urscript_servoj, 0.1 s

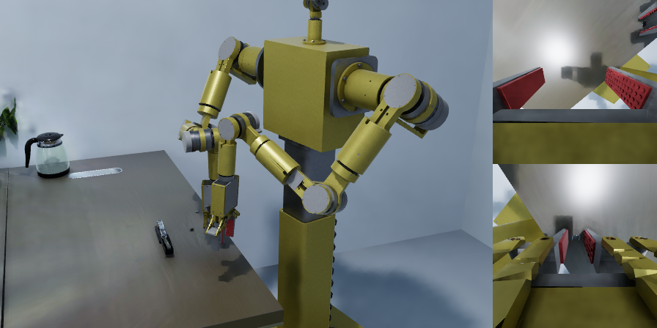R joints -58 103 -159 78 -153 105 18, 299 -80 22, -5 -6 -100, 81 -58 0, 24. L joints -120 -104 155 -94 -23 114 -17, 380 80 99, 3 -6 -100, -85 -53 0, 83. Torso joints 238. Base. Camera 1125 1329 872, -52 -78 -34, -83 55 0
servoj([-1.0187, 1.7945, -2.7763, 1.3586, -2.6677, 1.8288, 0.3164]) # right
rq_move(182) # right
servoj([-2.0954, -1.8222, 2.6984, -1.6455, -0.4000, 1.9939, -0.3001]) # left
rq_move(0) # left
set_torso([0.238])
set_base([0.000, 0.000, 0.0000])

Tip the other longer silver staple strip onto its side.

servoj([-1.0204, 1.7944, -2.7763, 1.3575, -2.6694, 1.8255, 0.3164]) # right
rq_move(174) # right
